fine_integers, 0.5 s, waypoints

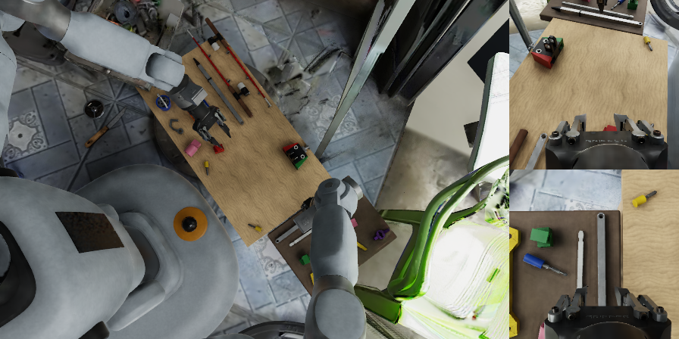R 482 -186 201, -8 -1 -100, 1 100 -1, 40. L 410 149 232, 14 -60 -79, -96 -27 4, 41. Camera 279 -181 1424, 13 17 -98, 81 -58 0
48182,-18589,20145,-104,-30604,89,3982,40957,14918,23201,21085,-15779,6841,4126

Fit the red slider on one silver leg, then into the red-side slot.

48386,-18982,20176,-59,-30638,246,3968,38642,17961,21616,18513,-17766,6807,4216
